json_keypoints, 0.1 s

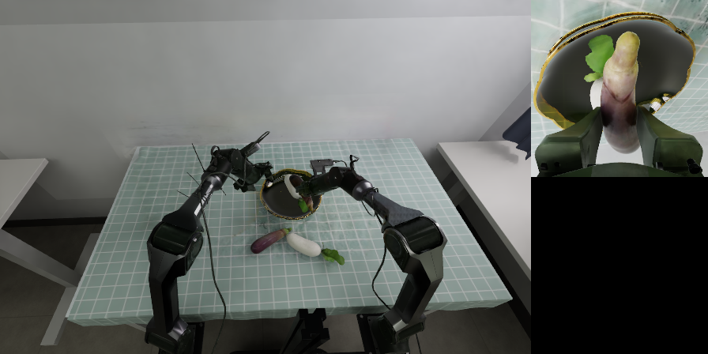R 436 -112 126, 41 33 -85, -28 93 23, 33. L 441 45 179, 29 -44 -85, -21 84 -50, 67. Camera -99 53 855, 64 -2 -77, -4 -100 0
{"right": {"points": [386.6, -152.1, 227.8, 443.4, -137.3, 119.8, 428.7, -87.6, 132.0]}, "left": {"points": [406.2, 97.8, 280.8, 432.0, 81.7, 156.8, 450.7, 8.9, 200.7]}}

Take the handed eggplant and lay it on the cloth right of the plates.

{"right": {"points": [388.1, -188.8, 218.1, 447.7, -180.3, 111.6, 440.3, -133.8, 122.1]}, "left": {"points": [383.3, 101.1, 265.2, 414.1, 91.6, 140.8, 415.9, 9.0, 181.7]}}
